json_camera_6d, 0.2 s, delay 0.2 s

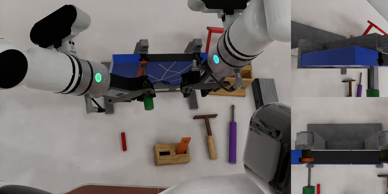R 98 -12 751, -19 33 92, 97 -4 22, 30. L -1 -5 731, 54 12 83, 82 -31 -49, 17. Camera 860, 18 -39 -90
{"right": {"position": [0.098, -0.012, 0.751], "rotation": [-0.112, -0.944, 0.310, 0.975, -0.043, 0.220], "gripper": 0.030}, "left": {"position": [-0.001, -0.005, 0.731], "rotation": [-0.198, -0.944, 0.263, 0.818, -0.307, -0.486], "gripper": 0.017}}

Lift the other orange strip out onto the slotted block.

{"right": {"position": [0.080, -0.056, 0.729], "rotation": [-0.106, -0.955, 0.278, 0.975, -0.045, 0.216], "gripper": 0.030}, "left": {"position": [0.002, -0.012, 0.714], "rotation": [-0.197, -0.944, 0.263, 0.820, -0.306, -0.484], "gripper": 0.000}}
